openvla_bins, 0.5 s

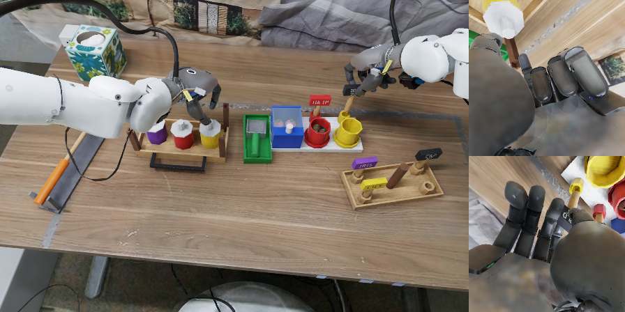R 298 -164 876, -40 50 77, 0 -84 55, 11, tips -75 152 230, -75 174 228, -92 134 186, -105 129 162, -108 128 139. L -62 -104 856, -4 46 89, 16 -87 46, 31, tips -72 140 219, -71 183 220, -36 153 135, -15 153 131, 1 157 123. Camera 786, 0 -54 -84

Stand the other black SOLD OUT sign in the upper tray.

177 161 69 127 122 119 0 128 128 128 128 128 128 128 128 128 128 128 128 128 128 128 128 128 128 128 128 128 89 128 128 128 128 128 128 128 128 128 128 128 128 128 128 128
